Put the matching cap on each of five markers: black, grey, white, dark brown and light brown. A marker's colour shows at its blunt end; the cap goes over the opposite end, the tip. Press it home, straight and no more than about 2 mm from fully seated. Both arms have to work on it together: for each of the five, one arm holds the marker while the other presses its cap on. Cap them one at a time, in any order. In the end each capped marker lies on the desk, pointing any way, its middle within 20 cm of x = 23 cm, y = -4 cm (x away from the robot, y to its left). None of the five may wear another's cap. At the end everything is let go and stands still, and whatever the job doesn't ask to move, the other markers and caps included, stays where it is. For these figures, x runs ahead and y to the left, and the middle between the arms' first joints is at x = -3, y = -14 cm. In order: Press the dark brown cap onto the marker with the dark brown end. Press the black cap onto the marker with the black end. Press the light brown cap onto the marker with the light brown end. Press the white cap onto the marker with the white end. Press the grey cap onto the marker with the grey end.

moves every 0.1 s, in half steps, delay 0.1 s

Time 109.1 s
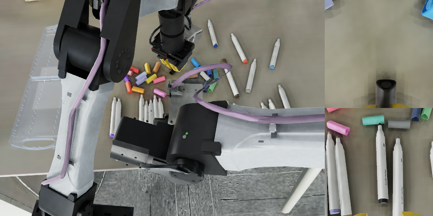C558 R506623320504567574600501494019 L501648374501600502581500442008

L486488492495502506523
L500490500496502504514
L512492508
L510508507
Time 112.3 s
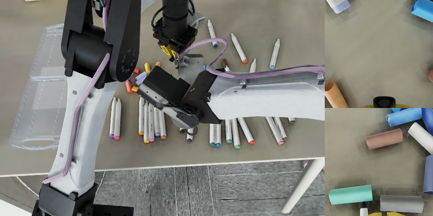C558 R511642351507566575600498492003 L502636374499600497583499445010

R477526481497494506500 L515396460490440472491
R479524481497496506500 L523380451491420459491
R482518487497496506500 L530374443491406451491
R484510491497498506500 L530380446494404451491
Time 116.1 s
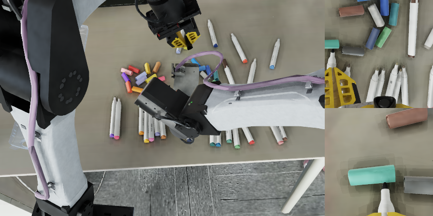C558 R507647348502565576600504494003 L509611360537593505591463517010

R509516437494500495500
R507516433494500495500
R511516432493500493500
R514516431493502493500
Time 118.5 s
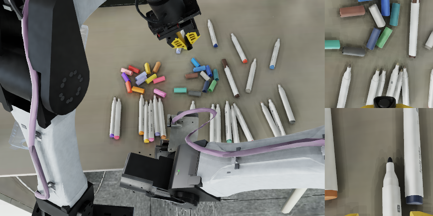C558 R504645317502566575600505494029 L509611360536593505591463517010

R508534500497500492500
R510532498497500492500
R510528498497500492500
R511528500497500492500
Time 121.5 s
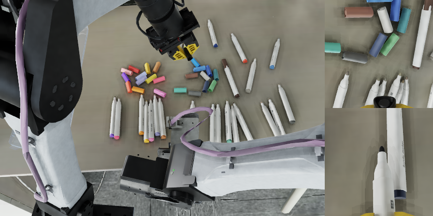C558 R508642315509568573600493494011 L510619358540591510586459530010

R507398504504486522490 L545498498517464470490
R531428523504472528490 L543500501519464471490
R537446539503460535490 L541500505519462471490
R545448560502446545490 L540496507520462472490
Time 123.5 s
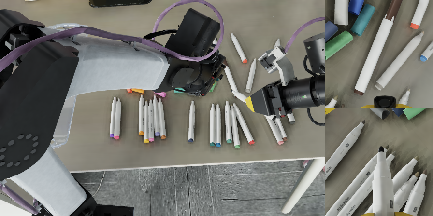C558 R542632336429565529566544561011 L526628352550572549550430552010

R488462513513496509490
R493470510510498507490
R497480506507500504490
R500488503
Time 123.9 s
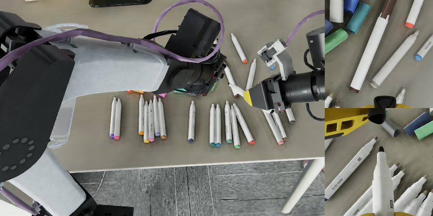C558 R541627338426560531563544565011 L527628352550571549549430552010

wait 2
R503504500
R503504500
R503504500
R503504500
R503504500
R501504499
R501504499
R501504499
R501504499 L503498497
R501504499 L504498496
L507498493
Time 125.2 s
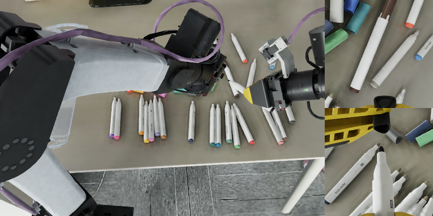C558 R541627338426559532562543565011 L527628352550571549550430551010

L507498493
L507498493
L507498493
L507498493
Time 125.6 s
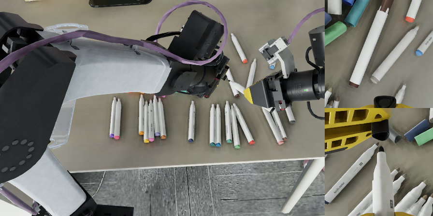C558 R541627338426560532563543565011 L528628351550571549550430551010

L507498493
L508498491
L511498488
L515498484
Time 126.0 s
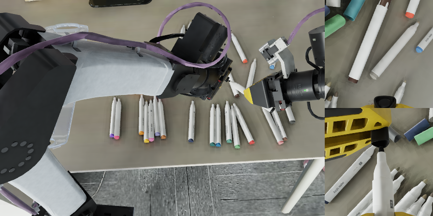C558 R541627338426560532563543565011 L530628349550571549550430551010

L516500482
L519498479
L522498479
L523498478
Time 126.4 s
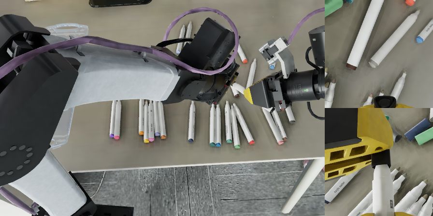C558 R541627338426560531563543565011 L533628346550571549550430551010

L523500478
L526498478
L529498478
R499498504 L528496482
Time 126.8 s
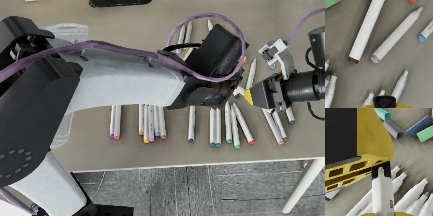C558 R541627337426560530562544565011 L533628344546572552549430552010

R500496506 L526496483498506496490
R499496507 L511494500498508496490
R499496507 L498496514497508494490
R500498506 L499496513497508494490
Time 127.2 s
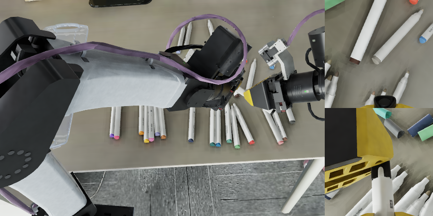C558 R541627337426560531562544564011 L533628345547571551549430552010

R500498506 L502496507498508496490
L503498500497506497490
hold
hold
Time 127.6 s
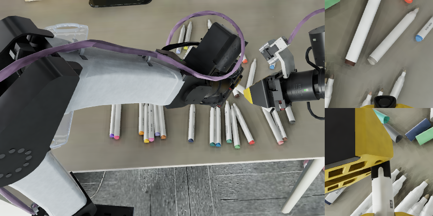C558 R541627338426559532563545564011 L534628345549571551550429550010

hold
hold
hold
hold
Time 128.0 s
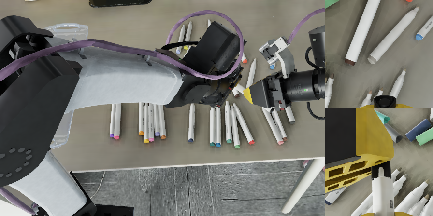C558 R541627338426559532563544564011 L533628345549571550550430551010

hold
hold
L501500499499500499514
L501500499499500499513
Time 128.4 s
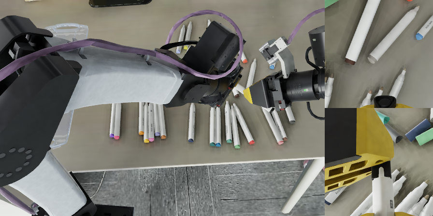C558 R541627338426560532563543565011 L534628345551571549550430551016

L500498497500500500511
R498502496 L494492500
R498502496 L486476495504496501500
R498502496 L477466487
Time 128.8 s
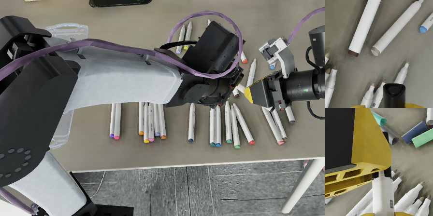C558 R541627338427560533563541565011 L534627343552572547550430552021

R498502496 L471466487503506506500
R498502496 L467476489499514510500
R490504496497504500490 L469502501495534520500
R483506495499508499490 L472514515494550527500
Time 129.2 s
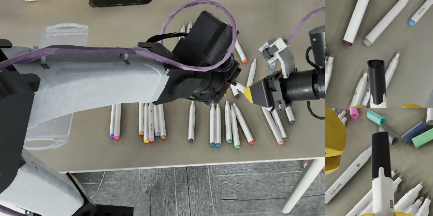C558 R541627338427560533563542565011 L530621342553573543553431550021

R463514499505522494490 L478518524496570531500
R445520501511534488490 L481532521495586538500
R427532503513552482490 L478546512496596543500
R423540513516570477490 L473548505496600545500
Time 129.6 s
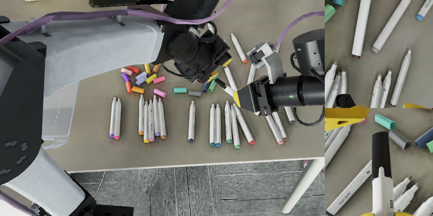C558 R529631334435563541572535560011 L526620351554581522577442526021

R454526526513562482490 L478542491497576533500
R488500540515548492490 L482536481495550523500
R519480547513536501490 L485534472495530514500
R519482539510526501490 L491528483496516510500
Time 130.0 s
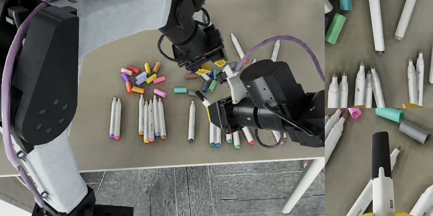C558 R524634334447566553583528549011 L524622350550586509586449507021

R510484525507516501490 L496524496499510507500
R505484518507510501490 L499522501500506506500
R502486513506506503490 L499520501500504506500
R499488510504504501490 L499518499
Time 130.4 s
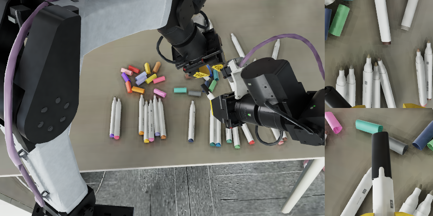C558 R526634337450565557586526544011 L524623349549587507587450503021

R498488509 L499512499
R496490504 L497508500
hold
R503506494
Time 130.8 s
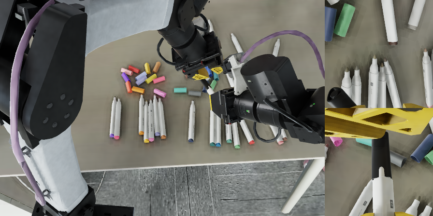C558 R525632338450563560586526544011 L523625349548587506587452503021

R503506494
R503506494
R503506494
R503506494
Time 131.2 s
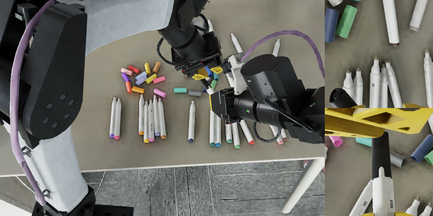C558 R525632338450563559586526544011 L523625349548588506588452503021

R503506494
R503506494
R501506496
R501506496
R501504496
R501504496
R501504499
hold
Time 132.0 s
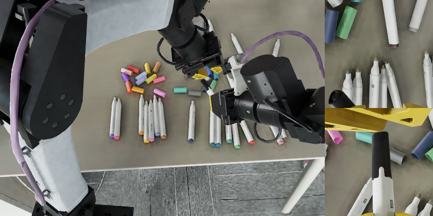C558 R525632338450564559586526544011 L523625350548588507588452503021

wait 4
L496498504
L491496510
L480494522499504501500
L469492537500508503500
R493502499501504499490 L466494543502522507500
R487504499503508497490 L471498538502538513500
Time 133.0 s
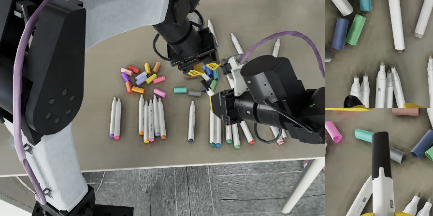C558 R525632338450564559586526544011 L519624355547588507588453502021

R467512500504522490490 L478508524505562521500
R448520501505534486490 L481512512507580528500
R425528502506548479490 L479518505511592532500
R424532506509562473490 L473520503516598533500
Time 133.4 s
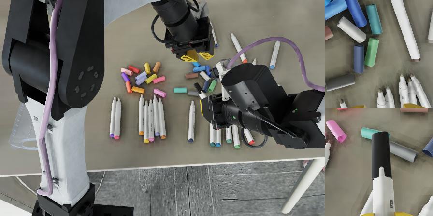C558 R516635336459566563590521537011 L518624361539592499589463473021

R438534508507568469490 L469520501520602535500
R458534507506568467490 L469520504523604532500
R493532505504558469490 L471520508527606527500
R514528502504546471490 L474520511529608524500
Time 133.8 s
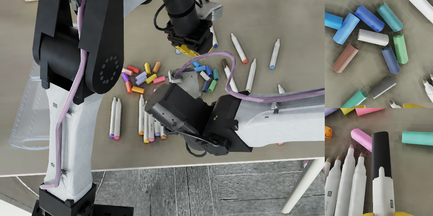C558 R499639337485568572599510511011 L514627366524597498566482427021

R534532499505532474490 L481518512529600519500
R533534500505522480490 L486514515530594514500
R525540499505514486490 L492518514523576510500
R516546501507508490490 L495524509517560508500
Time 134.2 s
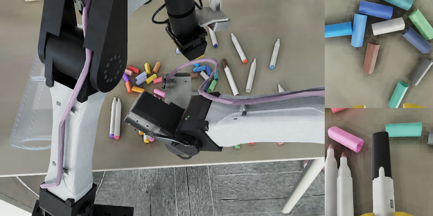C558 R502643337496569573600504502011 L512629368517598502535496406021

R510542501505506491490 L499532504510540504500
R508538500507506493490 L500542500506524503500
R508530500507504493490 L503540500503514500500
R508520500505504494490 L504534501503508500500
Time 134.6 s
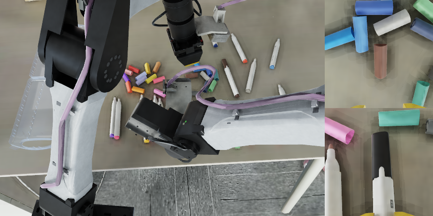C558 R502647337497569573600504501011 L511634368516599503521500402021

R510516498505504494514 L506520503503506500500
R508514500505504491509 L506514503
R510514498505504491507 L506508500
R510514498505504491500 L504508496
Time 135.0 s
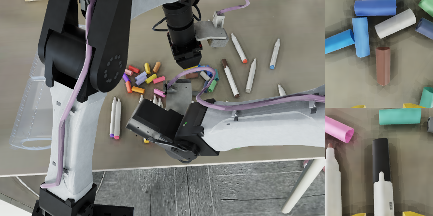C558 R502647337497568573600504501020 L511636369517598505520502402021

R508510497504504493500 L503508494496506502500
R507502498503502494500 L501508493496506502500
R504478498 L501508493
R503458500 L504506496
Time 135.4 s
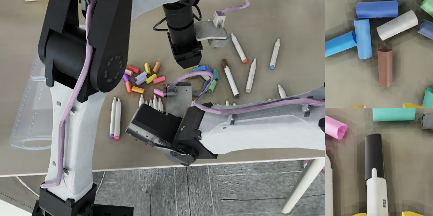C558 R503648337500567574600501500020 L511636369516599505519502402021

R503434500 L503504497
R499410501
R500396489503500508500
R502388477503500514500 L501496501
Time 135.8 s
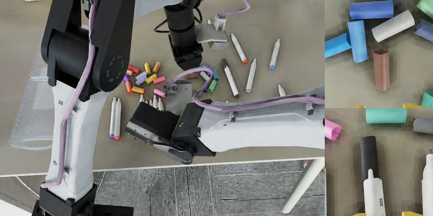C558 R504644336502568573600497500020 L511638368516599504518501402021

R512384443502500524500 L501496501
R522390414501500528500 L501496501
R531400398500502530500
R528404398499502531500
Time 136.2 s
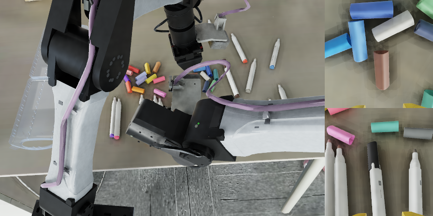C558 R506630325494567574600508501020 L512637368516599504517501402021

R524422427498504528500
R523442451500506521500
R520462478499506513500
R517478491499506507500
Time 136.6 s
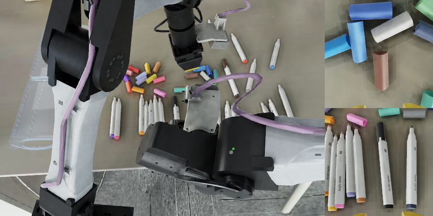C558 R508622314487566574598519500020 L512637368516599503517501402021

R514480497
R510478498
R508476500
R508476500
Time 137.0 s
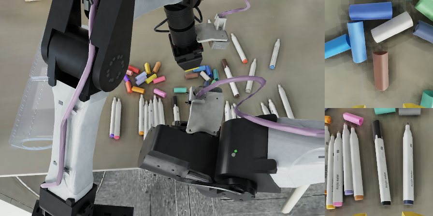C558 R509622314487567574598520499020 L512637368516599503517501402021

R507478498
R506484500
R503494500
hold
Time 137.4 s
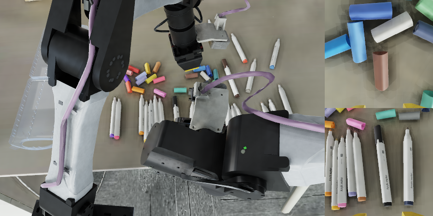C558 R509618314486566574598522499020 L512637368516599503517501402021

R500504500
R500504500
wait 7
R513504501500498497500 L500502503
R524506500 L500506503
R562506500501496493500 L500514503
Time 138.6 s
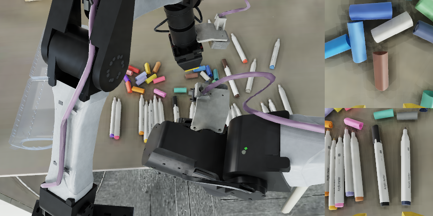C558 R513622313488567573598518499020 L512637368516599503517501402021

R591496502501492493500 L502524504
R628488503502488491500 L500540503
R647488505504486490500 L500554500
R657496503504484487500 L498566496
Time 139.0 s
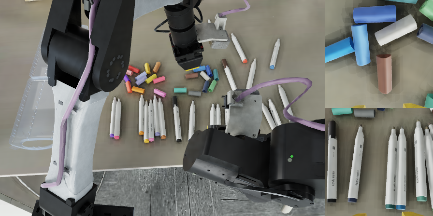C558 R533622313491567574599512501020 L512639369517598505517502402021

R654504500501482484500 L500568497
R634506498501480484500 L499560499
R616508498499480486500 L499552499
R576506497498480487500 L499542499
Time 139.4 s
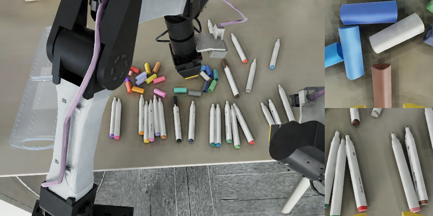C558 R562623313493565576600504505020 L512646369517599504517501402021

R548506498498482490500 L498536496
R515506498495484493500 L497530497
R501508496494488495500 L497526494
R491504498496490499500 L495524493
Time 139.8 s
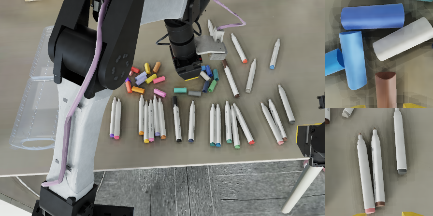C558 R567623313493565576600500509020 L512647369517598505517502402021

R490504496494492500500 L497522492
R490504496496492502500 L495524490
R490504496496494502500 L495520493
R491502498496496502500 L497514494
